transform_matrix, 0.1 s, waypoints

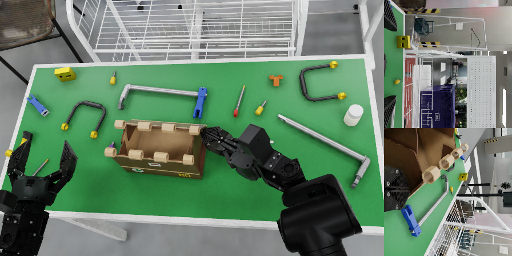R 487 -70 132, 52 78 -34, 84 -55 0, 0. L 455 299 188, 100 2 -2, 2 -100 0, 94. Camera 157 -198 915, 40 19 -90, 10 -98 -16
right matrix: 0.188 0.835 0.517 0.487 0.286 -0.550 0.785 -0.070 0.940 0.000 -0.342 0.132; gripper: 0.000
left matrix: 0.022 0.021 1.000 0.455 0.002 -1.000 0.021 0.299 1.000 0.001 -0.022 0.188; gripper: 0.094

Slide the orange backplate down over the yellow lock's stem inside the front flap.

right matrix: 0.182 0.835 0.519 0.503 0.291 -0.550 0.783 -0.066 0.939 0.009 -0.344 0.135
